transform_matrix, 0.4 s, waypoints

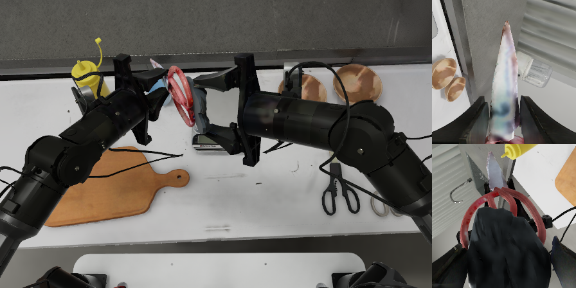R 251 16 409, 39 83 -40, -60 -11 -79, 74. L 332 95 352, 78 -51 -36, 45 6 89, 27. Camera -3 -4 863, 39 1 -92, -1 -100 -1
right matrix: 0.702 -0.598 0.387 0.251 -0.547 -0.106 0.830 0.016 -0.455 -0.795 -0.401 0.409; gripper: 0.074
left matrix: 0.431 0.449 0.783 0.332 0.859 0.062 -0.508 0.095 -0.277 0.891 -0.359 0.352; gripper: 0.027

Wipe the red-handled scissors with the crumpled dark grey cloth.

right matrix: 0.600 -0.734 0.318 0.244 -0.589 -0.136 0.797 0.024 -0.542 -0.665 -0.514 0.355; gripper: 0.033
left matrix: 0.429 0.453 0.782 0.332 0.859 0.063 -0.508 0.095 -0.279 0.889 -0.362 0.351; gripper: 0.000
